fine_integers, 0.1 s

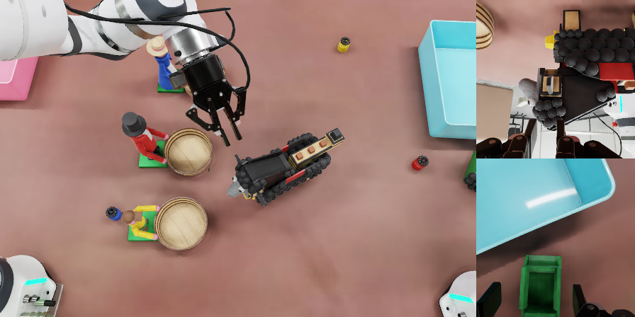R 346 -608 101, 11 -5 -99, -45 -89 -1, 70. L 308 38 216, -75 -42 -51, 49 -87 0, 20. Camera -4 -1 896, 36 3 -93, 3 -100 -2
34624,-60795,10142,30315,-7162,1812,7045,30827,3833,21590,24567,6396,-13912,1984

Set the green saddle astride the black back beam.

34158,-60750,9839,30291,-7221,1882,6999,30816,3845,21592,24584,6384,-13928,1941
